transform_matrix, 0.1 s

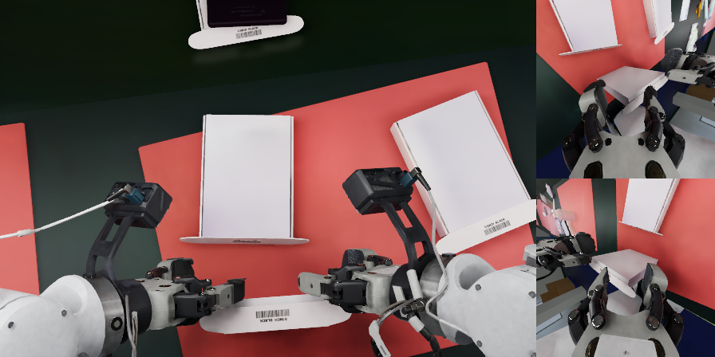R 279 -55 177, 26 62 -74, 9 -78 -62, 61. L 287 70 175, 13 -66 -74, -24 -75 62, 61. Camera 238 15 919, 21 -3 -98, -14 -99 0
right matrix: 0.960 0.091 0.263 0.279 -0.096 -0.778 0.621 -0.055 0.262 -0.621 -0.739 0.177; gripper: 0.061
left matrix: 0.961 -0.245 0.129 0.287 -0.102 -0.747 -0.657 0.070 0.257 0.618 -0.743 0.175; gripper: 0.061

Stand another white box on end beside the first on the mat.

right matrix: 0.958 0.080 0.274 0.309 -0.111 -0.780 0.616 -0.053 0.263 -0.620 -0.739 0.172; gripper: 0.060
left matrix: 0.957 -0.263 0.125 0.318 -0.118 -0.742 -0.660 0.073 0.266 0.617 -0.741 0.171; gripper: 0.060
